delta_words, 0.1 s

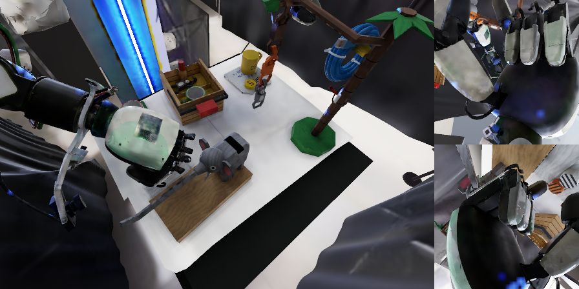R -108 352 177, 1 97 24, -97 -4 23, 29, tips 14 99 78, 16 44 82, 15 73 13, 34 72 4, 50 73 -9. L 186 185 408, -9 74 -67, -24 -66 -71, 33, tips 35 -105 68, 35 -44 70, 19 -73 9, 32 -72 -5, 47 -70 -19. Camera 402, 2 85 52, 100 -2 0

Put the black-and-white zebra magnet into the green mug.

R down 1 near 3 tipaway 0 open 6t500500500i500501500l500500500 L right 0 open 4t500501500i500499500
